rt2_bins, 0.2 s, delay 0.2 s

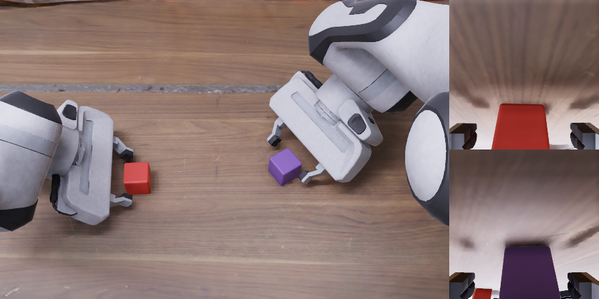R 587 -122 32, -42 64 -65, -84 -54 2, 78. L 550 159 28, 5 -75 -66, 100 9 -2, 78. Camera 85 -11 795, 56 0 -83, 0 -100 0

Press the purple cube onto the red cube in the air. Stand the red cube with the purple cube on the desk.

0 128 128 128 128 128 128 0 128 128 128 128 128 128 0
